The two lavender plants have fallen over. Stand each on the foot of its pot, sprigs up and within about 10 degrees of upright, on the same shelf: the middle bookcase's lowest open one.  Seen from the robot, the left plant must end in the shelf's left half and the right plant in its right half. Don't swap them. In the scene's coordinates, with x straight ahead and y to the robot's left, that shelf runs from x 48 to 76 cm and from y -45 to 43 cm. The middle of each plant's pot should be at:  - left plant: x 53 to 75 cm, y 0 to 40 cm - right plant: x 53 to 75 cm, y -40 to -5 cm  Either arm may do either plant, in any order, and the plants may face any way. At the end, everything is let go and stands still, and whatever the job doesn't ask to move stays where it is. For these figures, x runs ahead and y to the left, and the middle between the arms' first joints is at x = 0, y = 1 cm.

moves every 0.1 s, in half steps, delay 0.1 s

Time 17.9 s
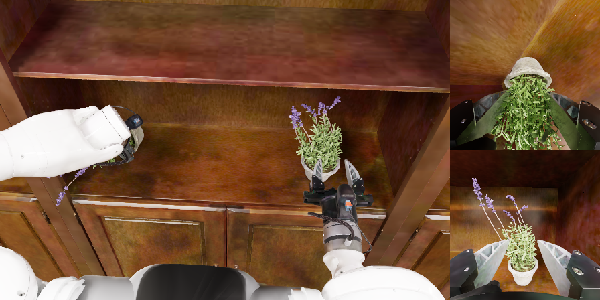C548 R563682405506489599600500494058e604642284 L427705445487574566557560444059e392616340

L499514506
L500512504e507490507
L498512503e506488509
L494508506
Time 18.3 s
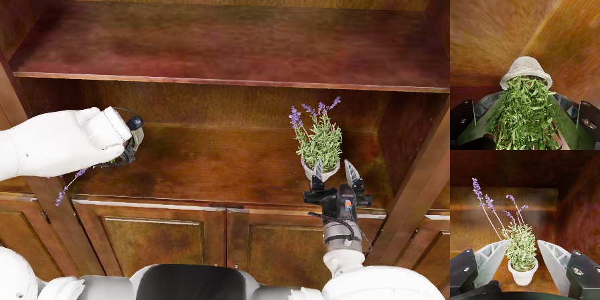C548 R563682405506489599600500494058e604642284 L427707446487574566557560443059e394616342

L494510506
L500506504
L500506500
L499504497
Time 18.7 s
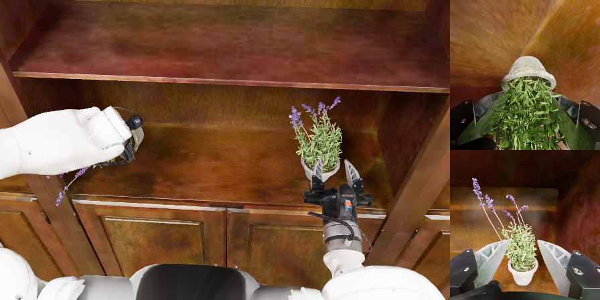C548 R563682405506489599600500494058e604642284 L426708448487574566557560444059e395616343

L499504497
L499504497
L499504497
L499504497
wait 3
L500500500500502500460
